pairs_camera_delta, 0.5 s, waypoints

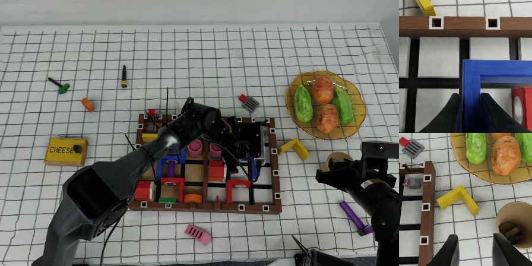R 299 65 662, 2 -30 96, 100 7 0, 23. L 118 54 808, 51 39 76, -4 90 -43, 12. Camera 866, 2 -42 -91

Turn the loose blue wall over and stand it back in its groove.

R: position x=+3 y=+0 z=+2 rotation rx=+0.2 ry=+0.9 rz=-0.4 grip=-1 | L: position x=+4 y=+0 z=+7 rotation rx=+1.0 ry=+0.2 rz=-0.3 grip=-12
